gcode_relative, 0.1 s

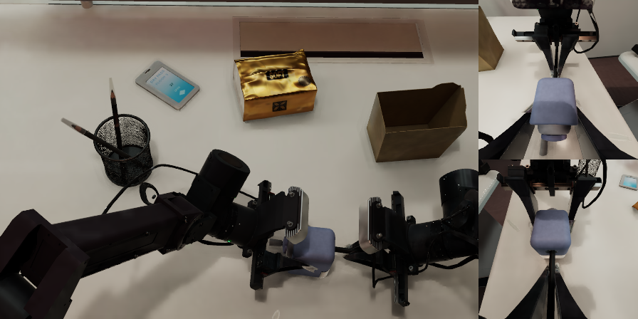R 344 -183 48, 3 78 -62, 100 -6 -2, 6. L 347 -104 53, -5 -88 -48, -100 5 2, 57. Camera 27 4 866, 50 0 -87, 5 -100 3

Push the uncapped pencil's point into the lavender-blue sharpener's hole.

T1 G91 G1 X0.6 Y1.8 Z-0.1 A-0.1 B0.0 C-0.1 S0.0
T2 G91 G1 X0.2 Y0.4 Z0.0 A0.0 B0.0 C0.0 S45.2
